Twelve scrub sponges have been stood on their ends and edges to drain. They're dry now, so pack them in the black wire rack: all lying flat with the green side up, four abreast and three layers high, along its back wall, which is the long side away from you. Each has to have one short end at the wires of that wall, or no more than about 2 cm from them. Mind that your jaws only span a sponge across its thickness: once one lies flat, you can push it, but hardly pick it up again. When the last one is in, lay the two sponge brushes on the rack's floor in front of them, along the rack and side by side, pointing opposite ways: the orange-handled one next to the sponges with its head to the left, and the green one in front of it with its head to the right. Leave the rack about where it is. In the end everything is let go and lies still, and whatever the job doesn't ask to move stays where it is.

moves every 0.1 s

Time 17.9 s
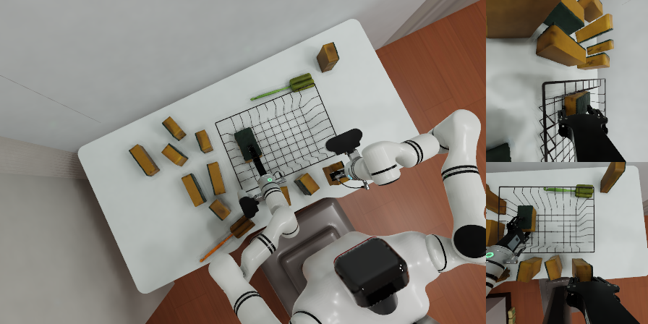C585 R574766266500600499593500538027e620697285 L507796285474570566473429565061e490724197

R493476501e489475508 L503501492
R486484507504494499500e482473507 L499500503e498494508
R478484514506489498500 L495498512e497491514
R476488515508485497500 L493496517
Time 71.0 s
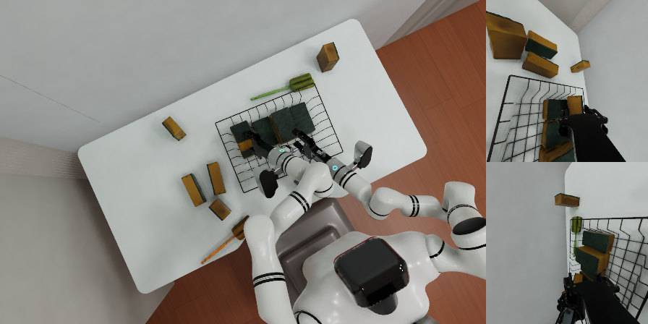C585 R541770296438547563519587454061e645733241 L502776294445572543471435571044e509703225

L502507496500500500518
L503513492500500500518
L506518490499500499511
L506518491
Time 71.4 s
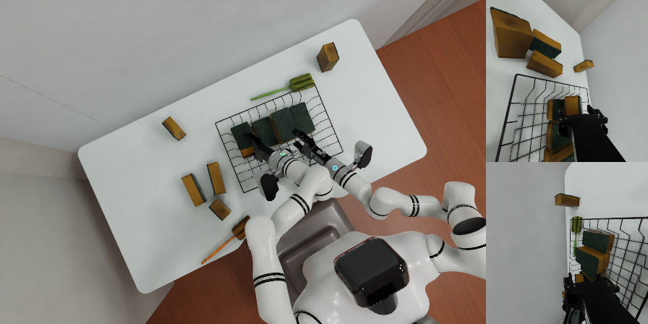C585 R541770296438547563519587454061e645733241 L503780292445572543471435570061e510706224

L505517490
L505517488e502501500
L505514486e499499501
L504508486
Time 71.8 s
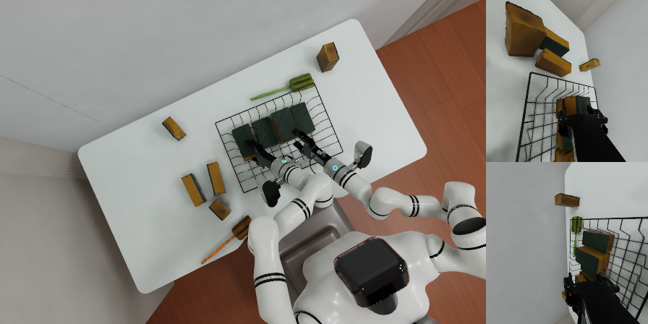C585 R541770296438547563519587454061e645733241 L505786287446572543471436571061e510707223

L500503483
L498500482
L495498496
L492498509
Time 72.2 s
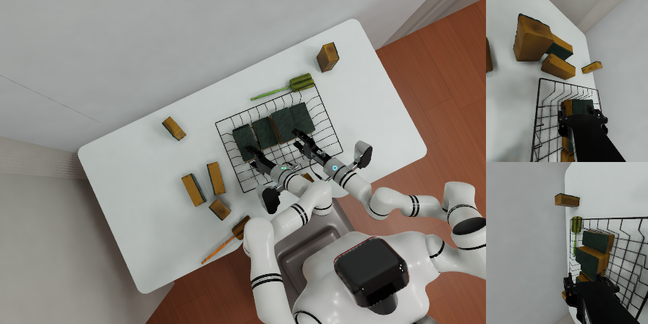C585 R541770296438547563519587454061e644732242 L504786283445572543471436571061e507707223

R501498497500497493500 L493497515e502488508
R502496495499493486500 L494497516e503487509
R500493495499492485500 L499483505
R500494494500492485500 L504472492
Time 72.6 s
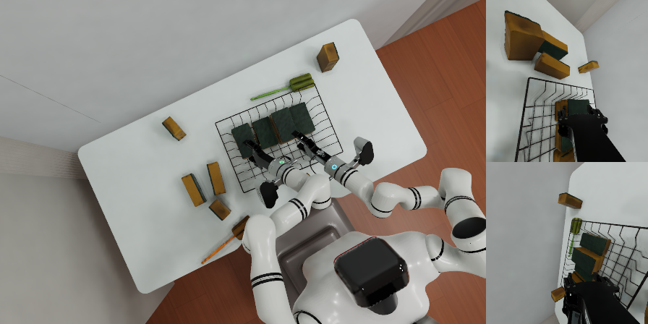C585 R542770294443560557539580455061e640730251 L504782286446572543470436571061e507703225

R499496494500494490500 L502477490
R499496494500493490500 L498474496499502502500
R502497492499491486500 L498468497498504503500
R500496495500494491500 L497475500499503502500e494480507
